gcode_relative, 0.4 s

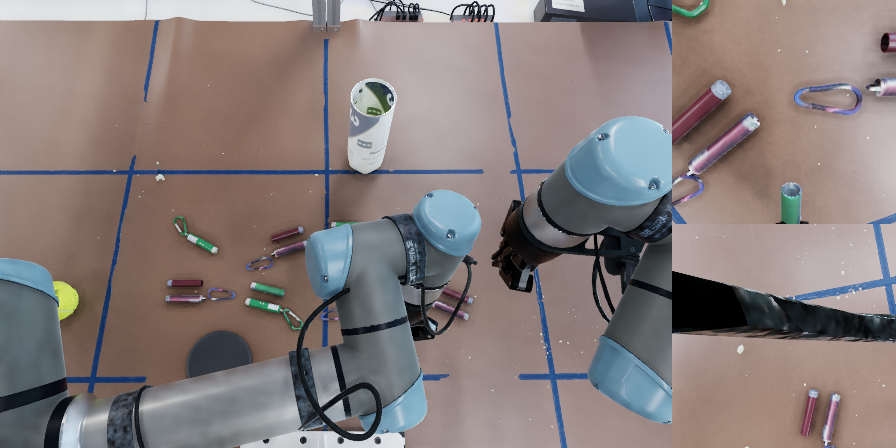R 362 -274 168, 0 0 -100, -98 19 0, 7. L 268 -108 51, -30 13 -95, -42 -91 1, 11. Camera 186 -20 795, 35 -1 -94, -2 -100 1

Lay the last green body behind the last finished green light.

T1 G91 G1 X13.8 Y19.4 Z-1.0 A0.1 B0.0 C4.0 S0.2
T2 G91 G1 X16.7 Y10.4 Z2.9 A-4.3 B-7.5 C-8.0 S0.0
